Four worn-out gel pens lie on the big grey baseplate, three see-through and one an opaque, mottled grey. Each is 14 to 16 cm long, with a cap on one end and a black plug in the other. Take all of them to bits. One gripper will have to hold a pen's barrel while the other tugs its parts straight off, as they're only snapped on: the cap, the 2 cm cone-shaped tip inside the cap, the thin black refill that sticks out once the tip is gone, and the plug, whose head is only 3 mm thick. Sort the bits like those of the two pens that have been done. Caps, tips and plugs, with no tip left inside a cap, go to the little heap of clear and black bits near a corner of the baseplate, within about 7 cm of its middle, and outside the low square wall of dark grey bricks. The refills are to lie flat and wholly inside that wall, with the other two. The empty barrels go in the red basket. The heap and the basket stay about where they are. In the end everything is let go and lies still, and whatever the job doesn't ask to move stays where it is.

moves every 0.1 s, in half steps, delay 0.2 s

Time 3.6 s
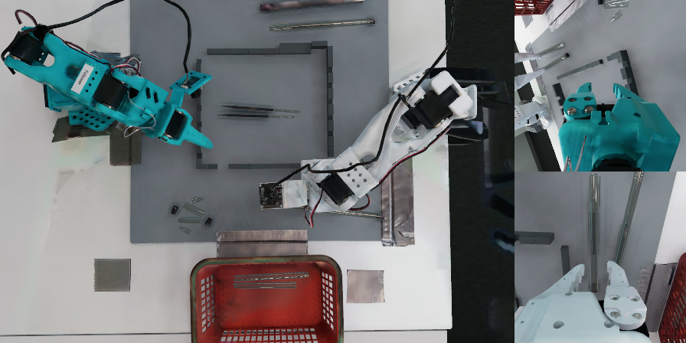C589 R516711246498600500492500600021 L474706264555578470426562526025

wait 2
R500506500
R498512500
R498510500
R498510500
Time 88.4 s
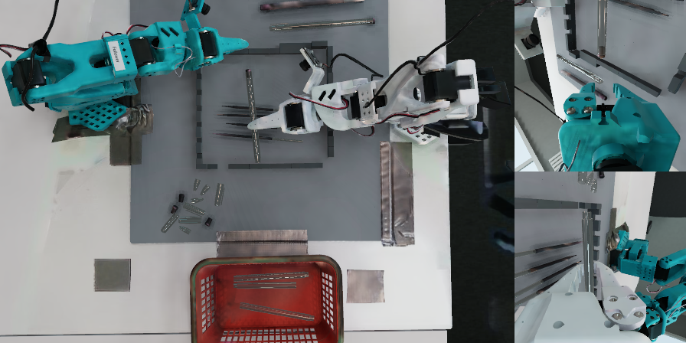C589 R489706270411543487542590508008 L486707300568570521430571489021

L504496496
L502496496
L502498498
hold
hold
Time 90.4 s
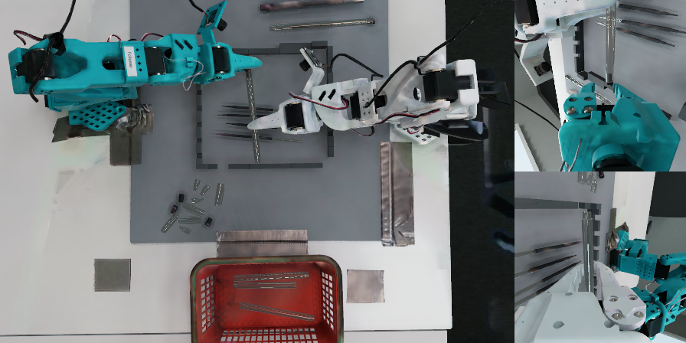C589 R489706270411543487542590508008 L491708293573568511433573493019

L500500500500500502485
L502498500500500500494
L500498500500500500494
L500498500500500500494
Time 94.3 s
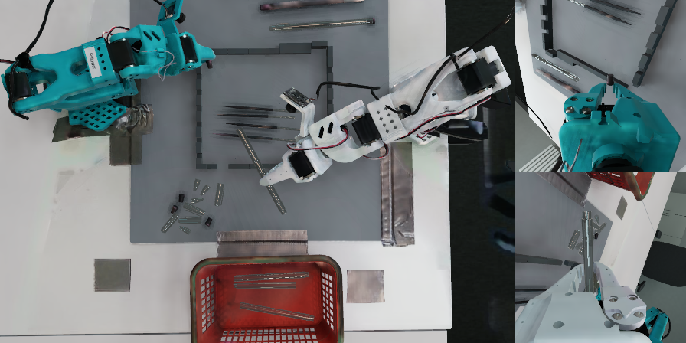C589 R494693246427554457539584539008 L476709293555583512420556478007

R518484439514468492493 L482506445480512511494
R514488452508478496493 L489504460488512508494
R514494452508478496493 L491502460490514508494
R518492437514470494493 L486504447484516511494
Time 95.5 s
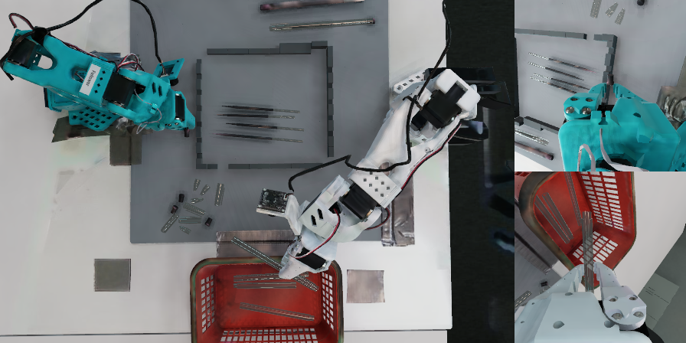C589 R501687215456568442517570569008 L469712267534592480406532488007

R516526443516478499493 L486506445495510516494
R516550443520476495493 L486508443497510516494
R510564452522480495493 L486510449499508516494
R507552468516486497493 L489508464502504510494
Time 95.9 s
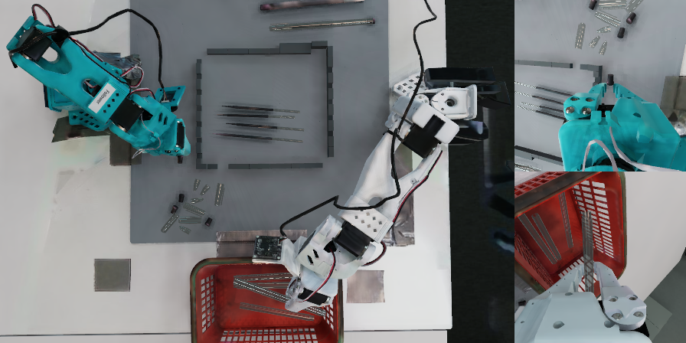C589 R503691205464574443508563577008 L466713258523594476403522493007

R505550480512490496493 L491510476500504506494
R503554484512492496493 L493512482500502504494
R504554486512492496493 L493512484500500504494
R504544490510494496493 L494508486
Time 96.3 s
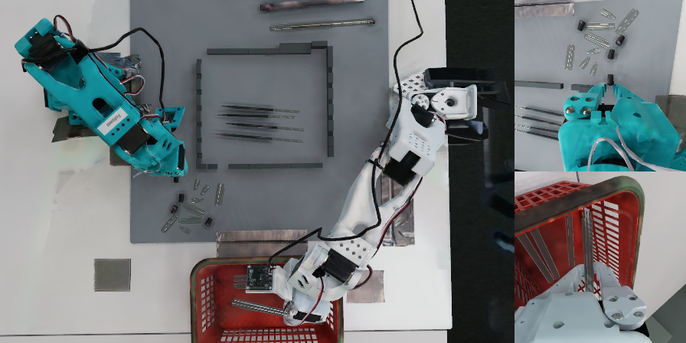C589 R502702201469580449504555583008 L465715253518595476402517495007

R504534490508494498493 L496506488500502502494
R506530492508494498493 L496506492
R506526494506496496493 L496506494
R506522494506496498493 L496506496
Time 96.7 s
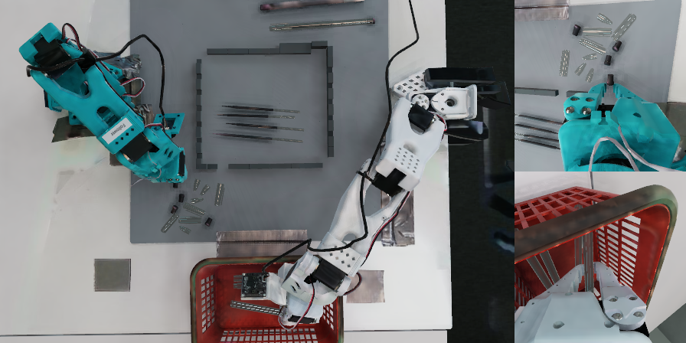C589 R502708199471583452503551586008 L465717251516596476401515495007

R506522494506496498493 L496506498
R506522494506496498493 L496506498
R506522494504496498493 L496508498
R508520496 L496506500
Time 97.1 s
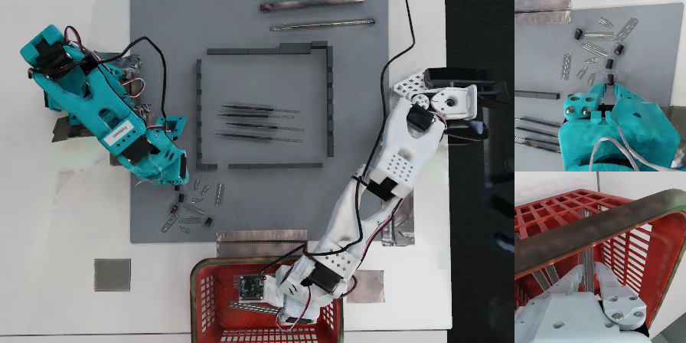C589 R501711199472584454502549587008 L465718250517595475402517495007

R508512496504496498514 L494504500502500502514
R508508496504496498512 L494502500500500502510
R508506496502498500509 L496502500500500502507
R508508498 L496502498
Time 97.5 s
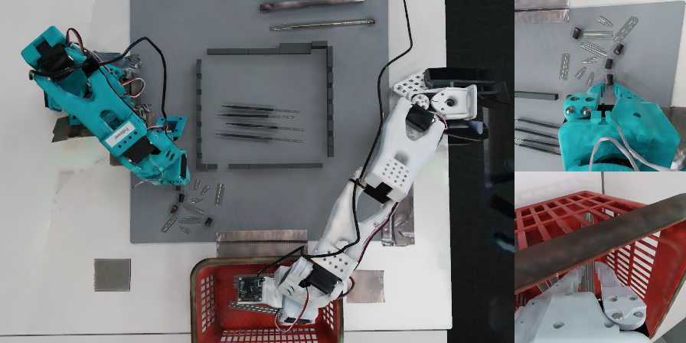C589 R501713198472584454502548588017 L465718250517595475401516495016

R510508498 L496500498
R506506498
R504504500
hold
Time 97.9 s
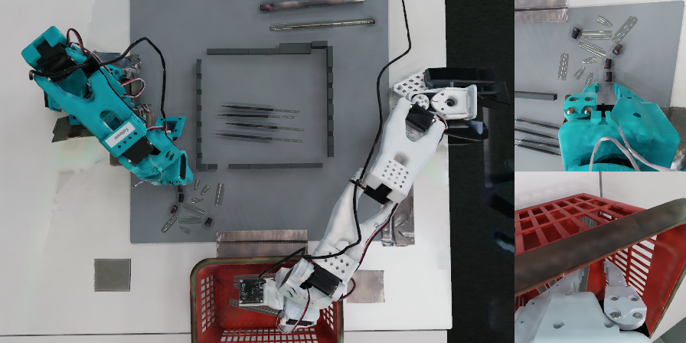C589 R502712198472584454501548588018 L465718250517595475401516495016

hold
R502504500
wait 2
R504470506494504502500 L502478502498502498500
R506438512488506502500 L504456504498504494500
R507420518484508503500 L512462506494510486500
R505426520484510503500 L518478511493514480500
R505430524486510502500 L517486517497512482500
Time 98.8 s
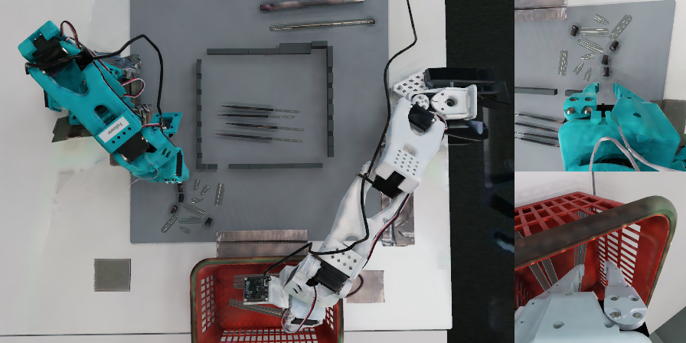C589 R503703200470581449501553585018 L465713250518595473402519500016

R502446544492512500500 L517490521497510480500
R500464564500516496500 L515490523497510478500
R496474562502516496500 L515492521499508480500
R492484568506518496500 L515492517501508482506
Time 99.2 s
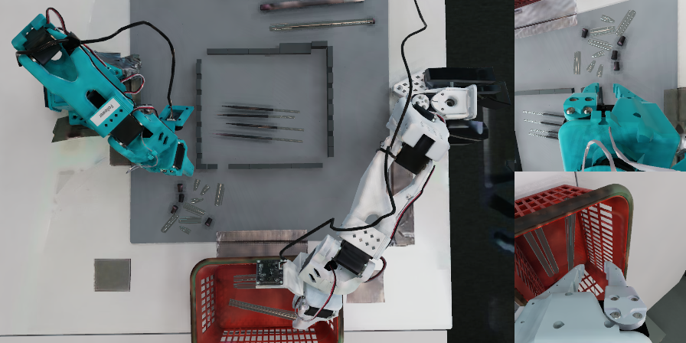C589 R506692207467578446504558581018 L467712254528591469406532508016

R493496576510518492500 L511494518503508482506
R491496580510520492500 L511492520501508480500
R492496554506514496500 L509494516500504486500
R494502554508516494500 L507496516502504488500
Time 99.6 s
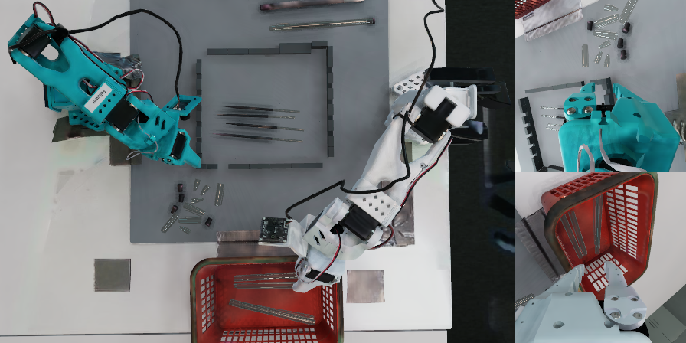C589 R505690220465582455515553583018 L470710257537587467412544515022

R496510572512520490500 L507496520505506482500
R493508580512524492500 L507494522505506480500
R496504552506516494500 L507494516502502486500
R496504552506518494500 L507496518504502486500
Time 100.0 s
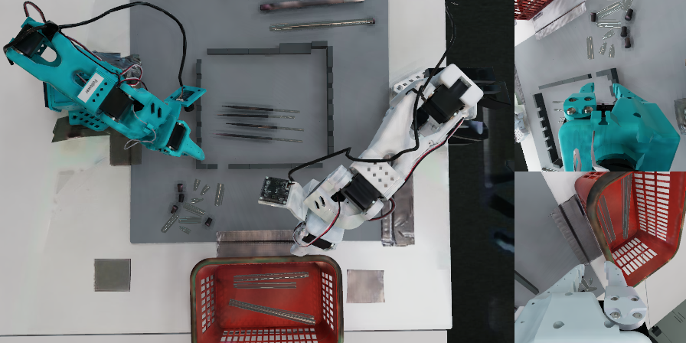C589 R505692232464586464528546584018 L471709260545583467418553521022

R498508570510524490500 L507496522509506482500
R498508572510526490500 L509494522509504480500
R500510570508526490500 L506496514504500488500
R501512574508530488500 L502498506
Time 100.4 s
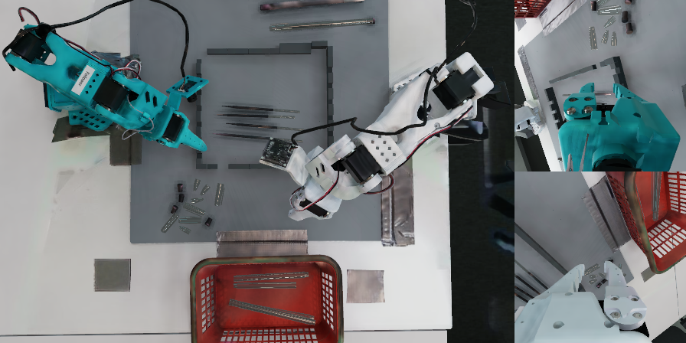C589 R504693244464590474541540582018 L472708263553579469425561526022

R502510560506526490500 L502500504
R502510558506526490500 L502500504
R506514570506534488500 L502500504
R504510552504526492500 L502500504
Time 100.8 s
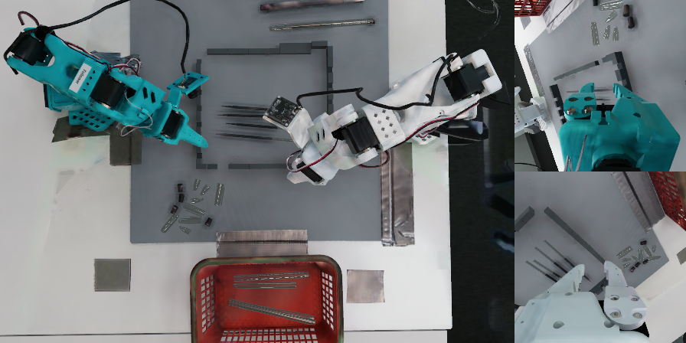C589 R505695256467593485557532575018 L472708264555578469426562526022

R506510550504526492500
R512514562504534488500
R514516571504540486500
R514518567502540486500
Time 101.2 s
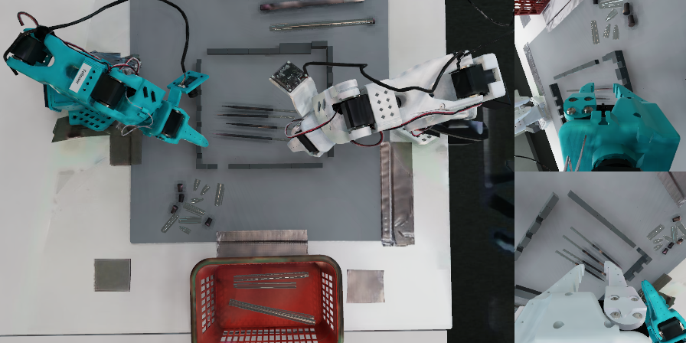C589 R506698267471596494573526563018 L472708264555578469426562526022

R516518563500540488500
R518518563500540488500
R520520561500542488505
R520522559498540488505
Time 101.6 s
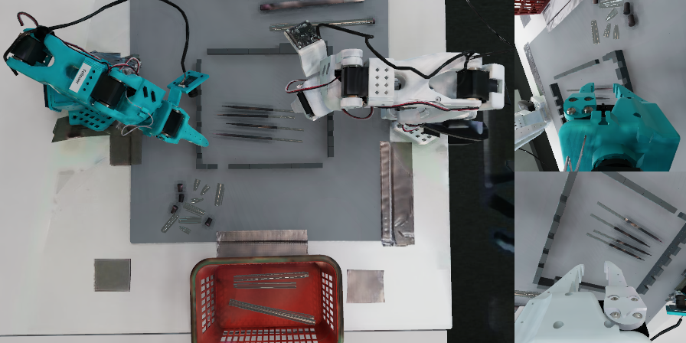C589 R508701280478598502589519541018 L472708264555578469426562526022

R520522557496540488500
R522522555496542488500
R524524555494540486500
R522526557494540486500
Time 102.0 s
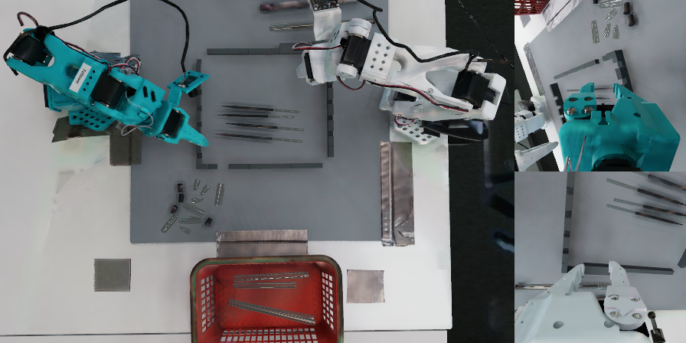C589 R511705292486599506598513515023 L472708264555578469426562526022

R522524555492538488500
R518518551494534492500
R513512542496528496500
R507506536498520498500
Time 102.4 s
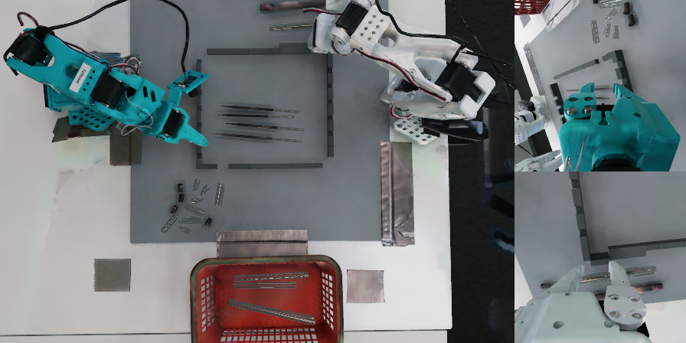C589 R517711301499600502599501490023 L472708264555578469426562526022

R503504534500516500500
R503502530500516500500
R501500526500512500500
R499500524502512502500
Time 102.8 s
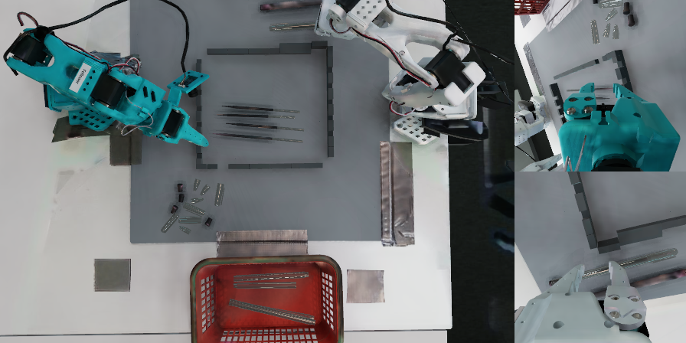C589 R518713306502600499598498479023 L472708264555578469426562526022

R501500524502510502500
R501500524502510502500
R499498526502512502500
R497498522502508502500
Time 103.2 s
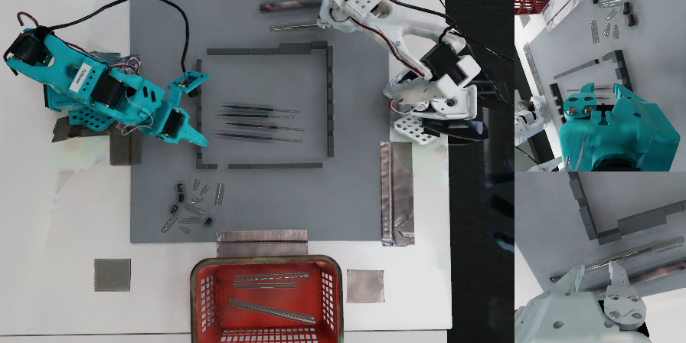C589 R519714308503600498596497474023 L472708264555578469426562526022

R498496514502550502500
R498494510504592502500
R498494510504602502500
R496494510504600502500
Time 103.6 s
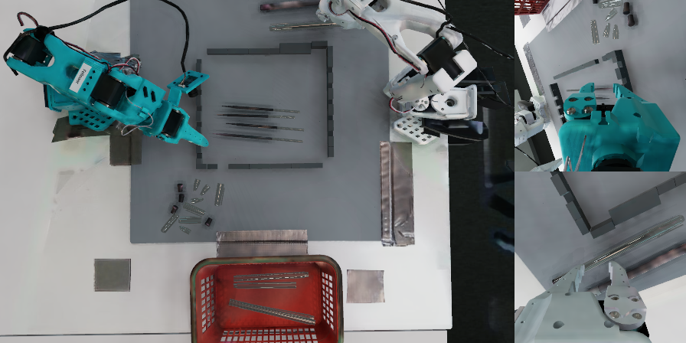C589 R520715310502600497581496442023 L472708264555578469426562526022

R496494508504602502500
R494494506504600502500
R494494508504556504500
R494496508504510502500
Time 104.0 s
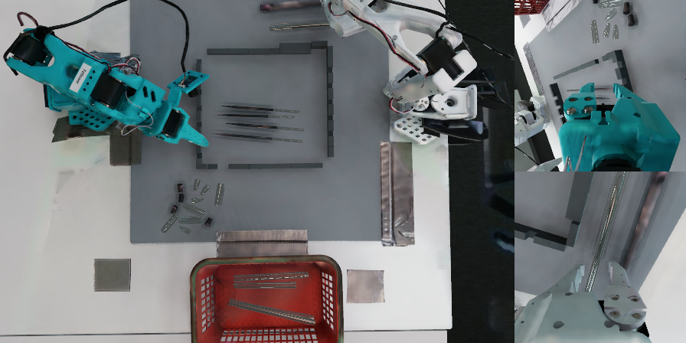C589 R520715311500600497517497401023 L472708264555578469426562526022

R494494508
R494494508
R494496508
R494496508
R496496504
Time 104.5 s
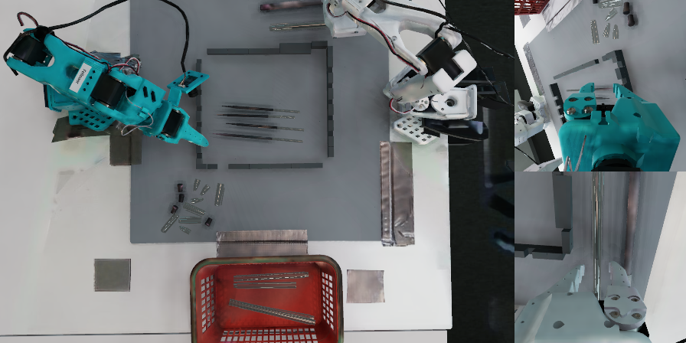C589 R520714311500600498511498401023 L472708264555578469426562526022

R498498502
hold
hold
R498512500
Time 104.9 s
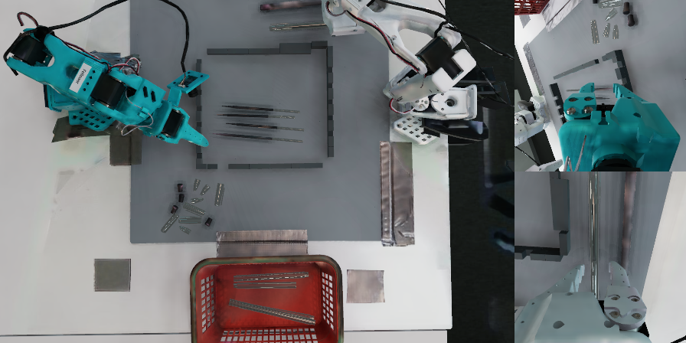C589 R519714312499600498511498401023 L472708264555578469426562526022

R500524500
R502526496498500500500
R506522492
R510522488494500496500
R510524486494500494500
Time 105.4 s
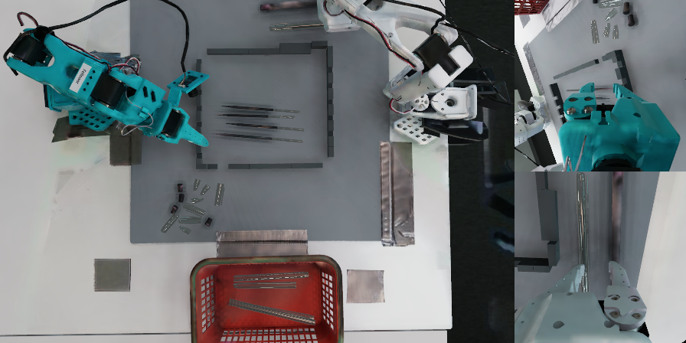C589 R517716315494600503511504401023 L472708264555578470426562526022

R510524486494500494500
R512518486494500494500
R512516490492502494490
R512516496492504492490
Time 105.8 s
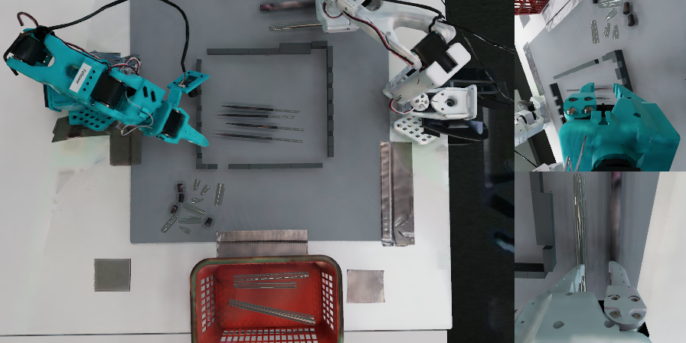C589 R516717315493600504511505401023 L472708264555578470426562526022

R512516494492504492493
R512516492492502492485
R514518488490502492487
R514518488490502492495
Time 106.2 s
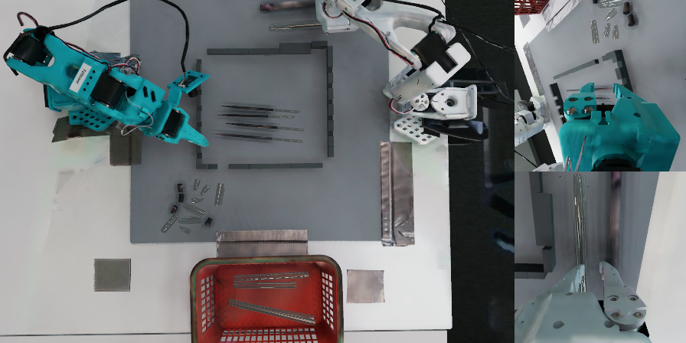C589 R516718315493600504511505401006 L472708264555578470426562526022

R512518490490502492500
R512518490490502492500
R514518488490502492500
R514518488490502492500
R514518488490502492500
R512518490492502492500
R512518490492502492500
R514516488490502492500
R514516488490502492500
R512516490492502492500
R512516490492502492500
R512518490492502492500
R512518490492502492500
R513516484492500492516
R515516478490498492516
R515488480492498492521
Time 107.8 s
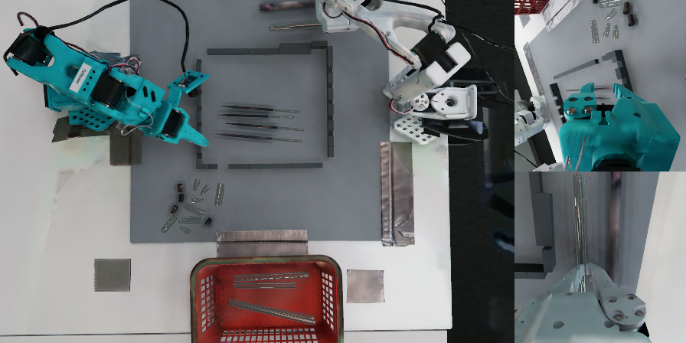C589 R516718315493600504511505401003 L472708264555578470426562526022

R515460484492500492511
R508470490496500496506
R498486502
R498496500
